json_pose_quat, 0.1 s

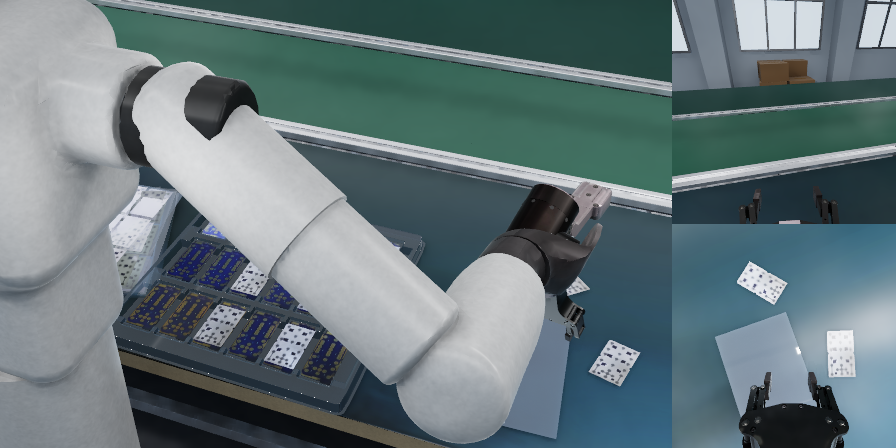R 354 -540 55, 42 -13 -90, -29 -96 0, 49. L 565 237 174, 95 -13 -30, -13 -99 1, 71. Camera -499 -550 830, 74 28 -60, 36 -93 0
{"right": {"position": [0.354, -0.540, 0.055], "rotation": [0.035, 0.963, -0.143, 0.224], "gripper": 0.049}, "left": {"position": [0.565, 0.237, 0.174], "rotation": [0.042, 0.803, -0.052, 0.592], "gripper": 0.071}}

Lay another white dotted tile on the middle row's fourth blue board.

{"right": {"position": [0.357, -0.595, 0.057], "rotation": [0.034, 0.964, -0.139, 0.224], "gripper": 0.054}}
